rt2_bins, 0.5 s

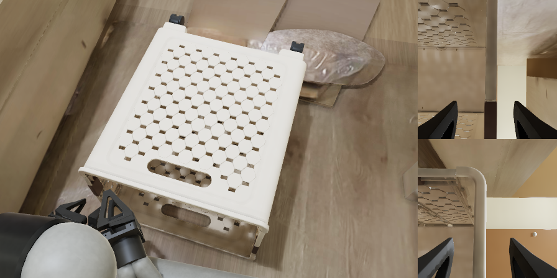R 262 261 286, 83 56 1, -1 0 100, 46. L 283 346 151, 86 -12 -49, 13 99 -1, 46. Camera 34 24 986, 49 9 -86, 18 -98 0

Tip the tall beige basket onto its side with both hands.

0 122 127 127 128 128 128 121 123 128 128 128 127 128 121
